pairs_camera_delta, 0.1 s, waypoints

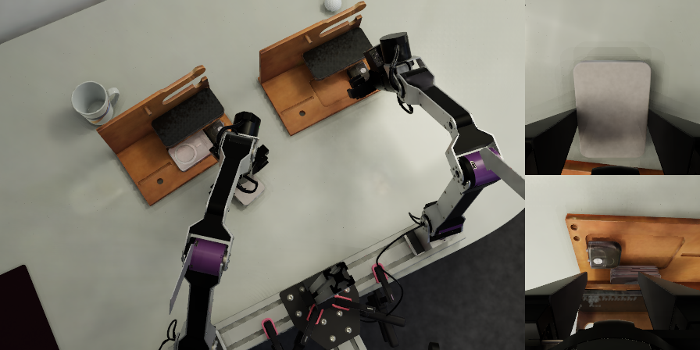R 244 -237 1433, -28 -21 94, -86 49 -14, 62. L -52 16 1429, -1 28 96, -72 66 -20, 66. Camera 1407, 0 -25 -97

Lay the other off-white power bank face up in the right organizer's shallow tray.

R: position x=-10 y=+4 z=-63 rotation rx=+2.4 ry=-2.8 rz=-2.3 grip=+10 | L: position x=+20 y=-17 z=-27 rotation rx=+1.2 ry=+4.6 rz=-5.4 grip=-41
